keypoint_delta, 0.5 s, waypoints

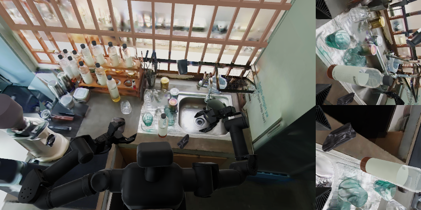R 267 1133 585, -74 67 -6, -23 -16 96, 96. L -157 1044 510, 62 46 63, 71 1 -70, 108. Camera 1292, 0 84 55, 100 0 0

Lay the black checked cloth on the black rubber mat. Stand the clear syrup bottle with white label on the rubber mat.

R451533521600510449510537397 L587547527509494468535495491
